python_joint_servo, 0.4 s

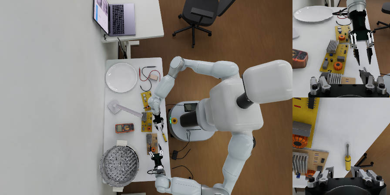R joints -5 64 -59 73 -149 6 48, 415 106 63, -18 74 -65, -97 -24 -1, 40. L joints 19 -30 29 -71 -38 -8 69, 480 233 161, 7 -81 -58, -100 -9 1, 61. Camera 544 132 1452, -1 -23 -97, -100 6 0
right.servo_j([-0.088, 1.111, -1.026, 1.276, -2.599, 0.106, 0.833])
right.gripper.move(0.040)
left.servo_j([0.324, -0.531, 0.501, -1.247, -0.666, -0.133, 1.201])
left.gripper.move(0.061)

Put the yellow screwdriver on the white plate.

right.servo_j([-0.064, 1.179, -1.091, 1.283, -2.574, 0.118, 0.808])
right.gripper.move(0.036)
left.servo_j([0.327, -0.531, 0.501, -1.256, -0.666, -0.134, 1.200])
left.gripper.move(0.062)
